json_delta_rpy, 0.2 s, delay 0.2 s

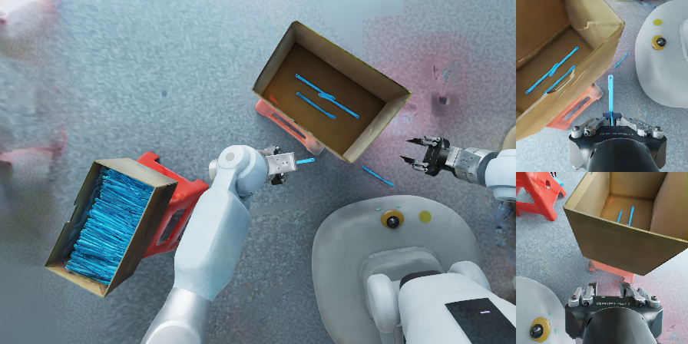R 375 -25 475, 21 41 -89, 86 -50 -2, 41. L 397 286 499, -9 -27 -96, -100 3 8, 6. Camera 478 250 1515, -9 11 -99, -19 -98 -10

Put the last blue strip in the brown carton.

{"right": {"position": {"x": -3.1, "y": -4.0, "z": -10.9}, "rotation": {"roll": -0.4, "pitch": 0.6, "yaw": 0.2}}, "left": {"position": {"x": 5.7, "y": -3.0, "z": 10.7}, "rotation": {"roll": 0.3, "pitch": -0.8, "yaw": -2.0}, "grip": 0.00}}
